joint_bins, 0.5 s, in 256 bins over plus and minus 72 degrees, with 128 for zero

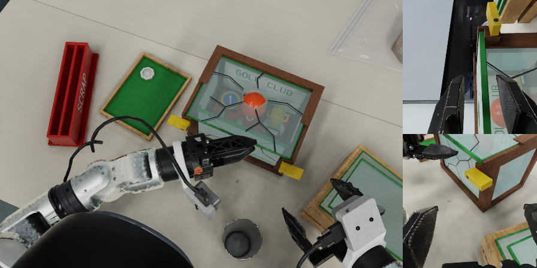R joints -13 -46 -10 -26 31 41 51, 278 -123 112, 49 76 -42, 84 -54 0, 83. L joints -21 30 -22 -15 60 -19 -7, 305 -6 123, 64 -76 1, 0 -1 -100, 30. Camera 99 -34 681, 32 17 -93, 46 -89 0

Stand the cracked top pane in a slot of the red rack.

128 128 128 128 128 128 128 255 122 123 125 134 130 130 127 92
